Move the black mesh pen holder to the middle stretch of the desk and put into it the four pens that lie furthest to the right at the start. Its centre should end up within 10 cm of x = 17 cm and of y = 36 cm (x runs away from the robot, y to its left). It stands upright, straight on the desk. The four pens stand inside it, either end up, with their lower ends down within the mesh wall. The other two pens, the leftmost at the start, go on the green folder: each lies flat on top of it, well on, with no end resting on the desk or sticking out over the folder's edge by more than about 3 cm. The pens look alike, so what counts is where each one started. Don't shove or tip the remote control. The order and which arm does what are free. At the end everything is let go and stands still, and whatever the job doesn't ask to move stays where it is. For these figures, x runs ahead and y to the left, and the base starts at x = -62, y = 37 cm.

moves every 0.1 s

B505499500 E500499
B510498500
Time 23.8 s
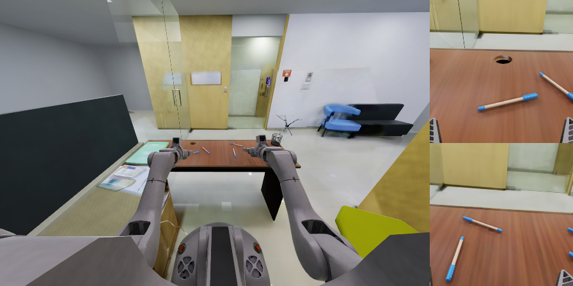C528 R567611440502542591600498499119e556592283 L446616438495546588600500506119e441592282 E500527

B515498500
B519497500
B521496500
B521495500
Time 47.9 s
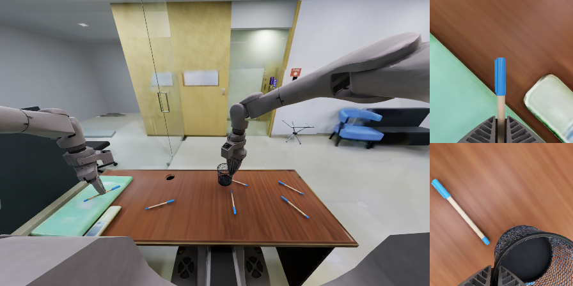C528 R521618381495600504426493567003e586508322 L358628361498600501567502426007e387501292 E500527

R472505497500485499497 L476504496500484499500e506503511
R480504497500489499497e482499505 L482503497500488500500e506501510
R482504497500491500497e484498504 L484501499500491501500
R481503498500490500497 L485501499500489499500
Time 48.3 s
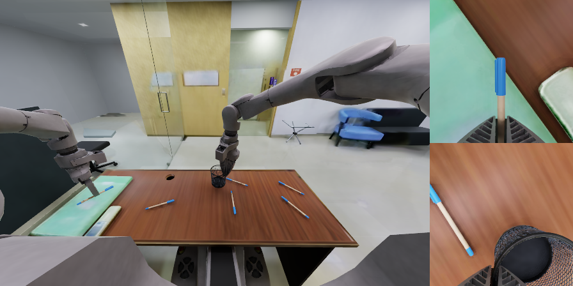C528 R513619380494600504417493555003e580509325 L350629360498600500579502438007e389502296 E500527

R480503497500490500497 L483503498500489499500
R485503498500492500497 L488503497500492500500
R489503499500495500497 L492503498500495500500
R491503499500497499497 L493502500500496499500
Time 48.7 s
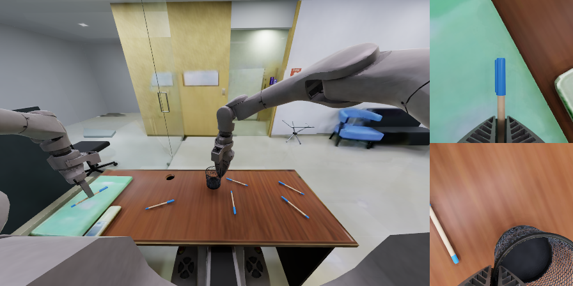C528 R507620379494600503412493548003e575511326 L345630359497600500585502447007e390505298 E500527

R493502499 L494501500
R494501499500498500497e492495500 L496501501500498499500
R494501499e493494500 L497501502
R495500500501498500497 L497502501501498499500
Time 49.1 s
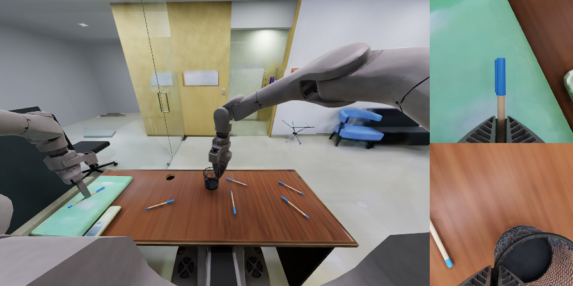C528 R504621379494600503411493546003e572510326 L341630358497600499586502449007e391507300 E500527

R495500500 L497502501
R497501499 L498501502
hold
L504499502
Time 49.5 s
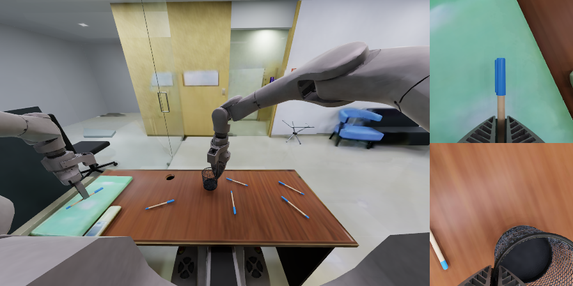C528 R503621379494600503411493545003e571510326 L340631358497600500587502450007e391508301 E500527

L504499502
L504499503
L503500501
hold
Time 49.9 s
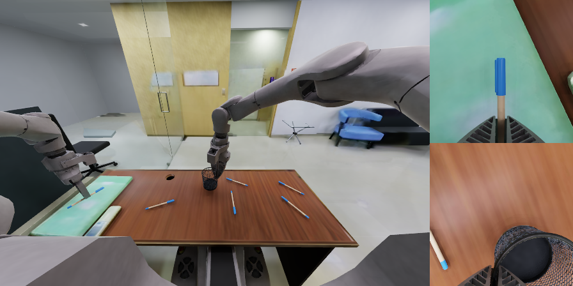C528 R502621379494600503411493545003e571510326 L340631358498600500587502450007e391508301 E500527

Le503499503
Le503499503
L499497504
L499499501
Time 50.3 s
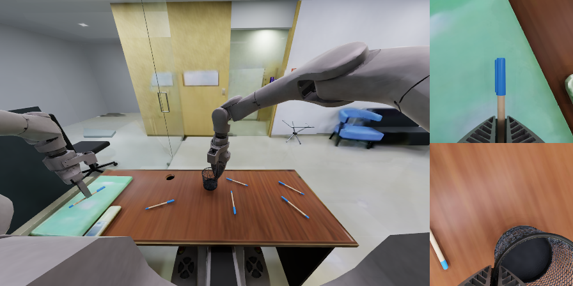C528 R503621379494600503411493545003e571510326 L341631359499600501587501450007e392507302 E500527

L497501497
L498501498
hold
hold
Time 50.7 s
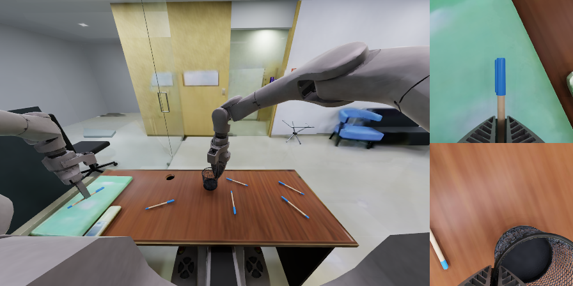C528 R503621379494600503411493545003e571510326 L341631358498600500587502450007e392507302 E500527

hold
hold
hold
R498502500 L501501500500497500500
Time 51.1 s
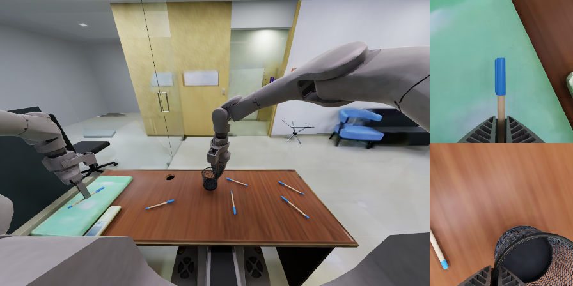C528 R503621379494600503411493545003e571510326 L341631359498600500587502451007e392507302 E500527

R496503500 L501502500500494500500
R494508499 L502507500500490500500
R493513498 L502511500499486500500
R495515498 L502516497499485500500
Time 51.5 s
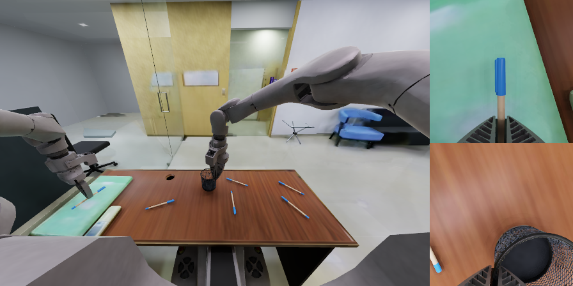C528 R500624379494600503411493545003e569512327 L342633360499600501594502465007e394510304 E500527

R497515498 L501521496499485501500
R499513499 L501520495499491500500
R500511499 L500517495498497500500
R500509499 L500513497
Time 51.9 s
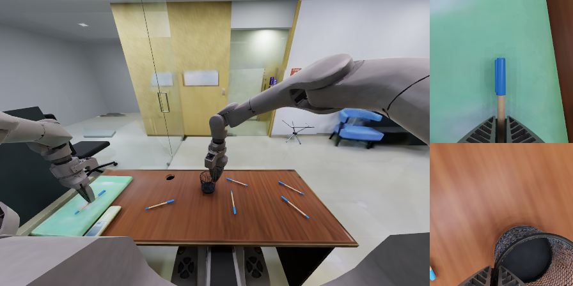C528 R499628379493600503411493545003e568515327 L341640359498600500597502475007e395514307 E500527

R501508499 L502511499
R501505500500499499527 L502506499500500500523
R501503500500499499527 L501503500500500500523
R501502499500499500519 L502501500500500499513
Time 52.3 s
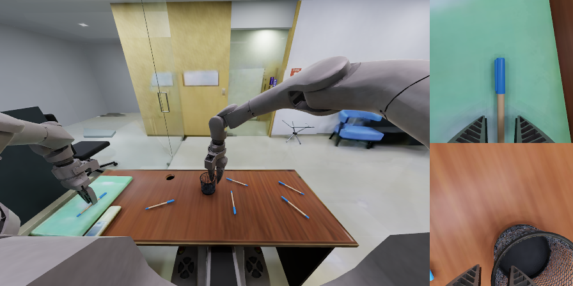C528 R499629379494600504411493545027e568515327 L341642358497600499597502475028e396516308 E500527

R501502498 L502501500
R501502498 L502501500
R501501498 L502500500
R501501498
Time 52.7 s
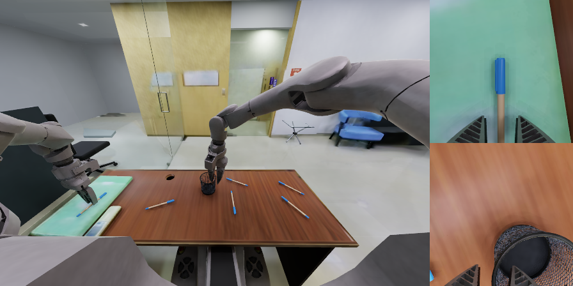C528 R500630379494600504411493545028e568515327 L342642359498600500597502475028e396515307 E500527

R501497498 L503492500
R501492499 L503483500
R501483500 L509469498500505501500
R500476499 L518460498500509501500
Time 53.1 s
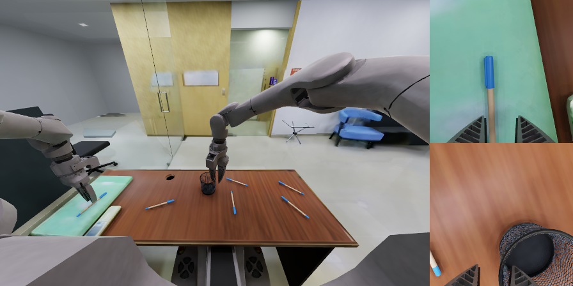C528 R501626379495600504411494544028e569513327 L345635357498600498595502470028e393508303 E500527

R500468498499499501500 L530461503501514500500
R501463498499498500500 L535468504502517500500
R504466498500496500500e504477495 L537478503502517499500e487482471
R505471498500494501500e505478495 L536484503501515500500
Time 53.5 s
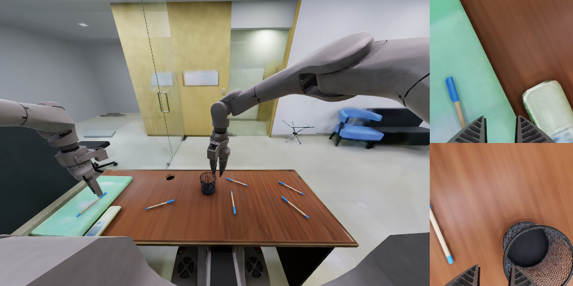C528 R503614378495600502409495540028e571506326 L359624358498600500586501450028e388498292 E500527

R507477498500493500500 L532490500501512500500
R509486497500493500500 L530493499501511500500
R513494497500493499500 L532495499500512500500
R515498497500492499500 L533496499500513501500
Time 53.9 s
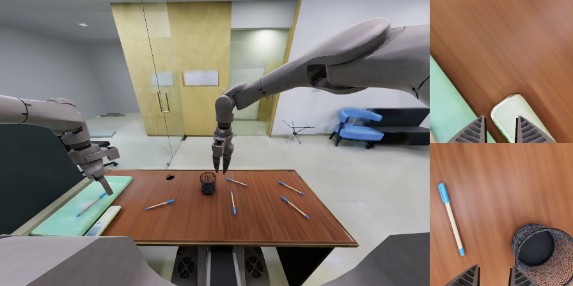C528 R508610376496600502405496531028e574503324 L374622357499600500576501436028e387495287 E500527

R514504497500492499500 L533499499500512501500
R515510497500492499500e505497498 L534500499501512501500
R515513496499492500500e505499499 L534502498500512501500e498501497
R513514496500492500500 L534504498500513501500
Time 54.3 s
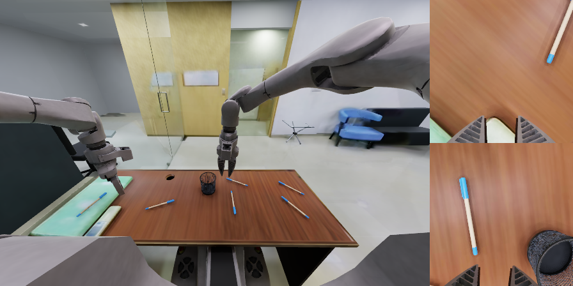C528 R514615375497600501402497520028e576503324 L388622357499600501564502423028e387494286 E500527

R512516497500493499500 L534508495499513500500
R512519495499494499500 L532508496500513501500
R511521495499493499500 L532508499501513501500
R511520496499493499500 L530509498500513500500
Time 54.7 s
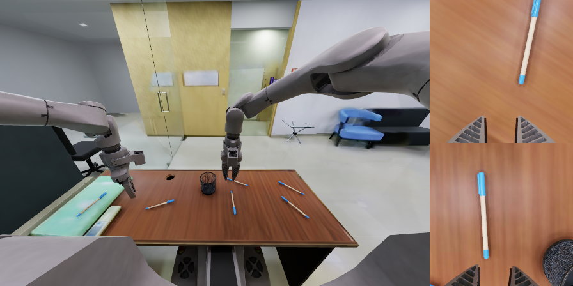C528 R519622374499600501400499510028e578505324 L402625356499600501550502413028e388493288 E500527

R509517496499494500500 L526508498499511500500
R506512497500497500500 L517506499500508501500
R504509498500498500500 L514507499500506501500
R503507499 L513506499500504500500
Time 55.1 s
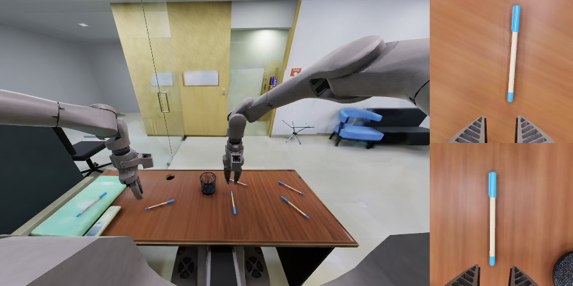C528 R522627373499600501400499505028e578507324 L409627356498600501540502409028e389493291 E500527

R503507499 L512506498500504500500
R502505499499499500500 L509505498500503500500
R502504499 L508504499500503500500
R502504499 L507503499
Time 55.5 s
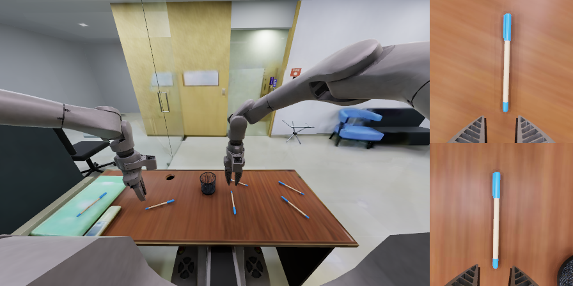C528 R523629373499600500400499504028e579509325 L413629355498600502537502407028e390493293 E500527

R501504499500499500500 L507503499499502500500
R501504499 L506504499
R501504499 L506504499500502500500
R501502499 L503502500
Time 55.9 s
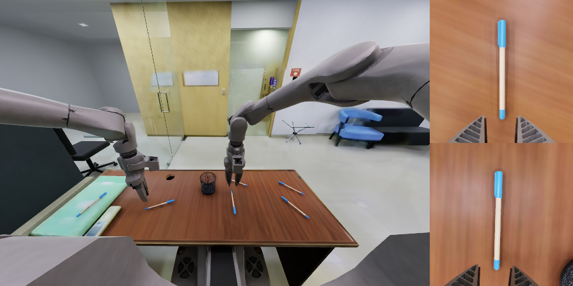C528 R524630373500600500400500503028e579509325 L415630355498600501535502406028e391493294 E500527

hold
hold
hold
R500506499 L504506502
R501512500 L508510504
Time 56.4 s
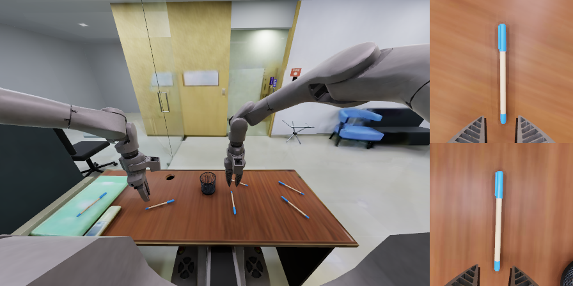C528 R524631373499600500400499503028e579510325 L417631356498600502534502406028e392494296 E500527

R502521501500501500500 L517517504
R502525503500503500500 L521521506
R502520502 L514519502
R501516502 L508518500
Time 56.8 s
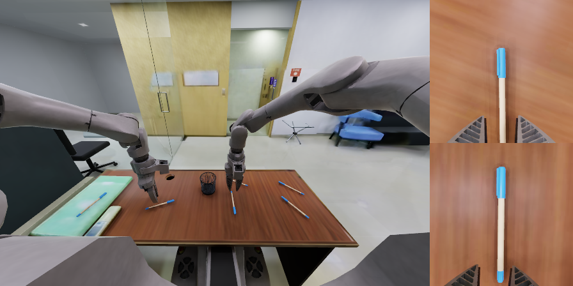C528 R525639373499600499400499504028e578515326 L424638359499600502534502406028e396497302 E500527

R500514502 L506517501
R500513502 L505516500
R500507502 L502510500
R499506502 L501508500
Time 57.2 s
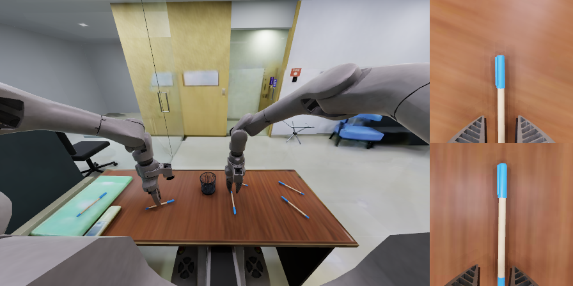C528 R525643373499600499400499505028e578518326 L426643359498600501534502406028e398500306 E500527

R499507502 L501509501
R500507502 L501509500
R500505502 L500506500
R500504503 L500505500
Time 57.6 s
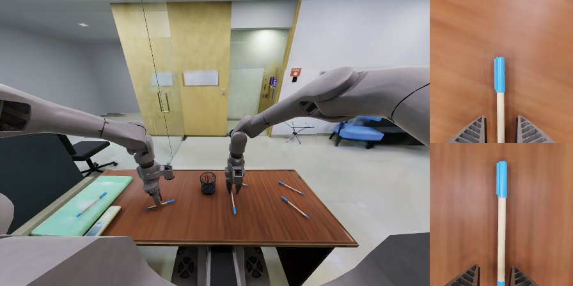C528 R525646373499600499400499505028e578519326 L427645359498600501534502406028e399501307 E500527

R500505503 L500506501
R499504502 L500505501
R499504502 L500504500
R499504502 L500504500
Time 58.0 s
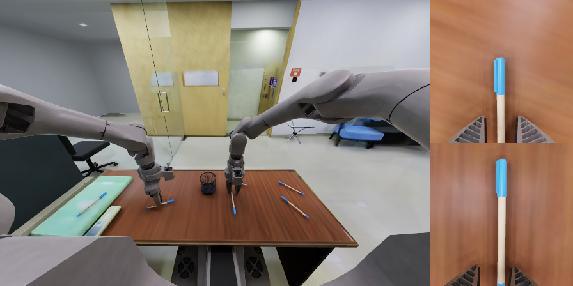C528 R525647373499600499400499505028e577520326 L427647359498600501534502406028e399502308 E500527

R500503502 L499503501
R500501502
R500501502
R500500502
R500500502
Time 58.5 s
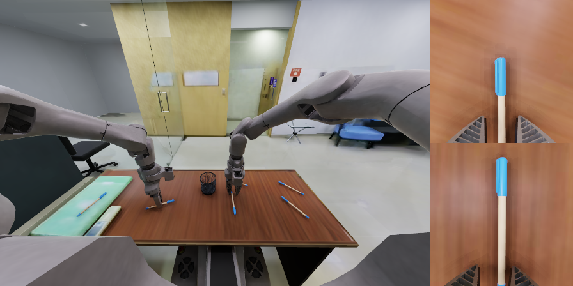C528 R525648373499600499400499505028e577520326 L427648359498600501534502406028e399503308 E500527

hold
hold
hold
hold
R499501500501500500489 L500501500500500500489
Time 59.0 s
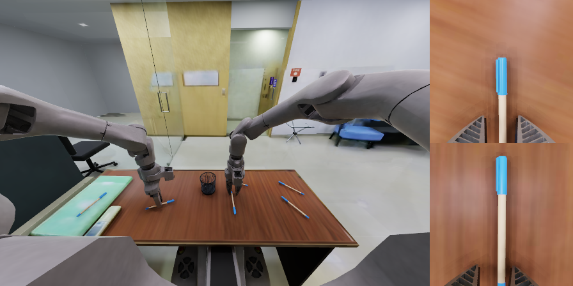C528 R525648373499600500400499505026e577520326 L427648359498600501534502406026e399503308 E500527

R499501500501500500489 L500502500500500500489
R500500501500500500483 L500501499500500500484
R501500501500500500490 L500500500500500500490
hold
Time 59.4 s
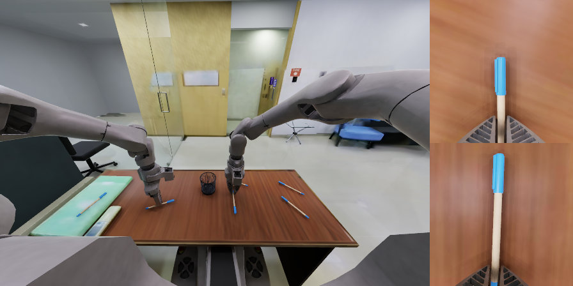C528 R525648374499600501400499506007e577520326 L427648359498600501534502406007e399503308 E500527

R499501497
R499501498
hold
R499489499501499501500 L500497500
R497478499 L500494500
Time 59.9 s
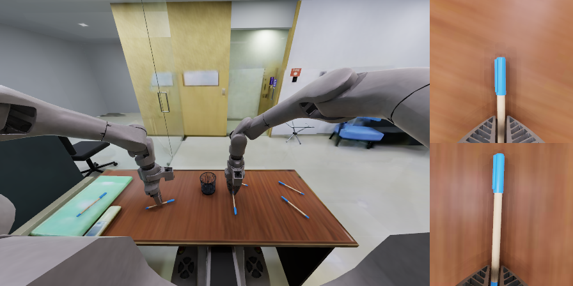C528 R525646373499600500400499504007e579518326 L427648360498600501534502406007e399502308 E500527

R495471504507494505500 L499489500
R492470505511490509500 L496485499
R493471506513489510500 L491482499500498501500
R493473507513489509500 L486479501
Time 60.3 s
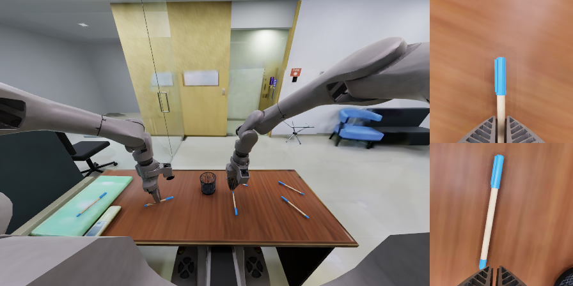C528 R522636373487598513401489488003e588508322 L425642359499600501535501406007e398500306 E500527

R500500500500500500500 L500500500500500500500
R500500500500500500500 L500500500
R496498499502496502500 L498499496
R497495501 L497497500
